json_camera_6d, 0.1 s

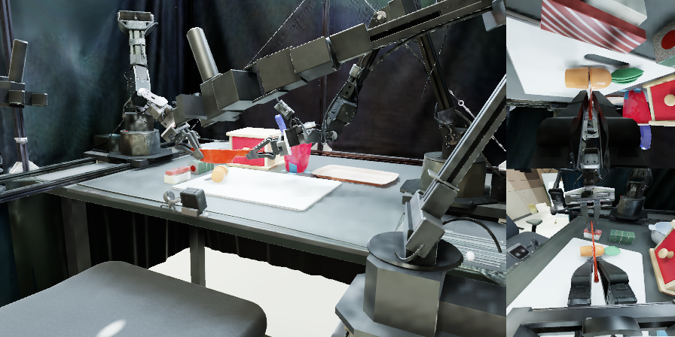R -9 -38 1102, -96 24 14, 9 -19 98, 4. L -143 -35 1116, 73 67 9, 8 -22 97, 3. Camera 287, 0 -98 -22
{"right": {"position": [-0.009, -0.038, 1.102], "rotation": [-0.260, -0.952, -0.164, 0.091, -0.193, 0.977], "gripper": 0.004}, "left": {"position": [-0.143, -0.035, 1.116], "rotation": [-0.675, 0.705, 0.218, 0.084, -0.220, 0.972], "gripper": 0.003}}

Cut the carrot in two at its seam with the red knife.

{"right": {"position": [-0.010, -0.030, 1.102], "rotation": [-0.258, -0.952, -0.162, 0.091, -0.191, 0.977], "gripper": 0.000}, "left": {"position": [-0.143, -0.027, 1.116], "rotation": [-0.677, 0.705, 0.213, 0.083, -0.215, 0.973], "gripper": 0.000}}
